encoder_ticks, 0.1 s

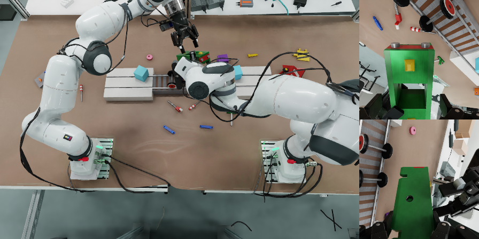R joints -32 -23 92 -129 -47 147 -1, 380 -32 304, 79 0 -61, 60 21 77, 61. L joints -21 53 -25 -50 -31 80 -92, 442 -15 309, -71 -38 -60, 64 -71 -30, 88. Camera -248 14 1157, 36 2 -93, 1 -100 -2
1685,1789,3095,585,1519,3715,2038,61,1812,2655,1768,1475,1700,2955,1002,88

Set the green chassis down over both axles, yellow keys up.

1685,1788,3095,585,1519,3715,2038,21,1813,2637,1768,1440,1697,2972,1009,88
